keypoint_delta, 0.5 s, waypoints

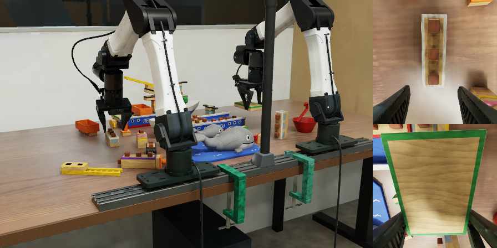R 247 279 1396, -2 100 2, 86 0 52, 63. L -236 314 1214, -9 97 24, 94 0 35, 55. Camera 379, 0 24 97, 100 0 0

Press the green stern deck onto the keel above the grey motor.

R458507543515500501494500488 L500500500504500502496500499
